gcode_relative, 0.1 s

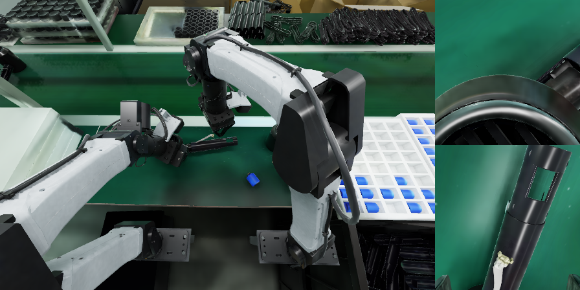R 326 24 128, -3 -1 -100, -90 -44 3, 61. L 281 169 65, 43 -22 -88, -46 -89 0, 98. Camera 26 9 574, 46 2 -89, 2 -100 -2

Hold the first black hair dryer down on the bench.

T1 G91 G1 X0.0 Y0.0 Z0.0 A0.0 B0.0 C0.0 S60.2
T2 G91 G1 X0.3 Y-0.6 Z0.1 A0.0 B-0.1 C0.3 S58.2
